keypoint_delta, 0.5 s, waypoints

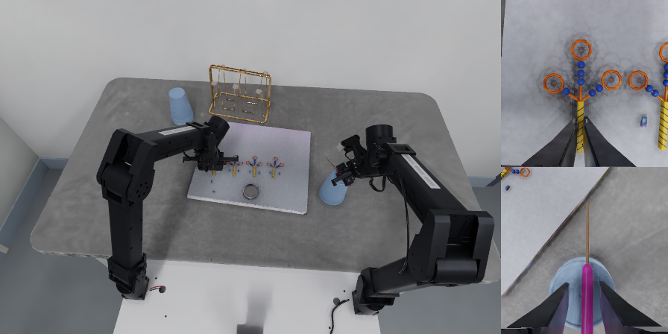R 284 730 481, -24 89 40, 87 1 50, 23. L -108 822 558, 4 97 24, 100 -3 -3, 4. Camera 853, 1 82 57, 100 -2 0

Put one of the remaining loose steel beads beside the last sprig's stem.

R517429468495500497504501501 L497503500513501501479500501
